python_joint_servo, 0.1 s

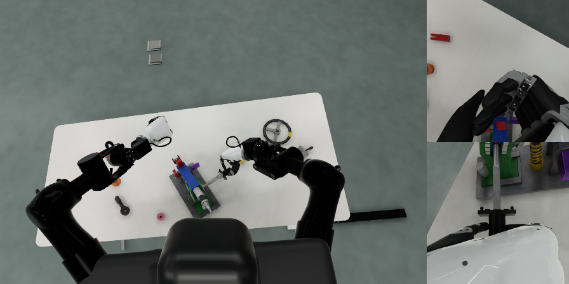R joints 84 -22 -24 71 -55 18 3, 395 -90 102, -49 40 -78, 85 44 -30, 20, tips -36 124 220, -31 162 204, -40 120 159, -60 125 150, -80 130 142. L joints -103 35 28 -85 115 -5 -2, 518 161 228, 27 11 -96, 52 -85 5, 43, tips 36 115 225, 30 174 207, 41 123 159, 61 128 151, 82 135 145. Camera 22 -29 1224, 41 -1 -91, -6 -100 -2
right.servo_j([1.473, -0.391, -0.416, 1.245, -0.956, 0.310, 0.049])
right.gripper.move(0.020)
right.move_thumb(-0.036, 0.124, 0.220)
right.move_index(-0.031, 0.162, 0.204)
right.move_middle(-0.040, 0.120, 0.159)
right.move_ring(-0.060, 0.125, 0.150)
right.move_little(-0.080, 0.130, 0.142)
left.servo_j([-1.802, 0.618, 0.494, -1.477, 2.004, -0.079, -0.039])
left.gripper.move(0.043)
left.move_thumb(0.036, 0.115, 0.225)
left.move_index(0.030, 0.174, 0.207)
left.move_middle(0.041, 0.123, 0.159)
left.move_ring(0.061, 0.128, 0.151)
left.move_little(0.082, 0.135, 0.145)

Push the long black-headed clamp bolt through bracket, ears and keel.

right.servo_j([1.477, -0.383, -0.410, 1.262, -0.945, 0.305, 0.028])
right.gripper.move(0.000)
left.gripper.move(0.046)
left.move_index(0.030, 0.173, 0.207)
